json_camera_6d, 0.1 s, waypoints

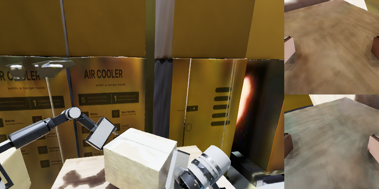R 130 320 595, 5 37 93, -32 89 -33, 74. L -139 282 753, 61 67 42, 42 -72 55, 74. Base. Camera 623, 0 -97 -23
{"right": {"position": [0.130, 0.320, 0.595], "rotation": [0.945, 0.282, -0.165, -0.322, 0.887, -0.332], "gripper": 0.074}, "left": {"position": [-0.139, 0.282, 0.753], "rotation": [-0.675, 0.153, 0.722, 0.422, -0.723, 0.547], "gripper": 0.074}, "base": [0.000, 0.000, 0.000]}

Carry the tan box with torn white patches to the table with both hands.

{"right": {"position": [0.123, 0.331, 0.588], "rotation": [0.932, 0.295, -0.212, -0.351, 0.881, -0.316], "gripper": 0.074}, "left": {"position": [-0.136, 0.291, 0.760], "rotation": [-0.639, 0.143, 0.756, 0.460, -0.716, 0.525], "gripper": 0.074}, "base": [0.000, 0.000, 0.000]}
